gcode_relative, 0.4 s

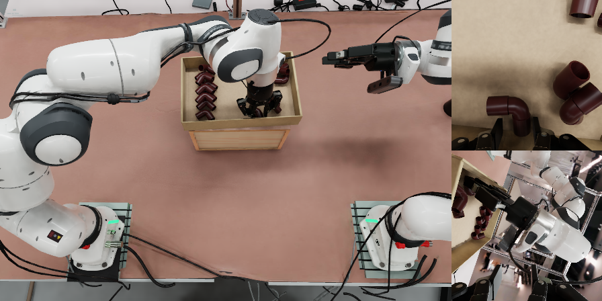R 430 -244 403, -1 100 0, -34 0 94, 40. L 334 -59 237, -21 -5 -98, 21 -98 1, 41. Camera -55 34 1047, 32 2 -95, -1 -100 -2

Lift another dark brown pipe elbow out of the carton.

T1 G91 G1 X0.0 Y0.0 Z0.0 A0.0 B0.0 C0.0 S40.3
T2 G91 G1 X-0.1 Y0.0 Z0.4 A0.0 B0.0 C0.0 S37.2
